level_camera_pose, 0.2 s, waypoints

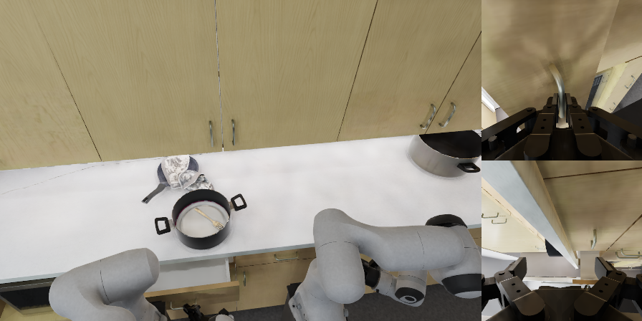R 405 1206 605, -91 -15 38, -16 99 0, 85. L -206 1259 438, -68 33 65, 4 91 -41, 8. Camera 1149, 0 71 71, 100 0 0
R601801401409485538484599500085 L449815360432533565504591459008

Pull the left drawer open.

L450816352431536563506589455000
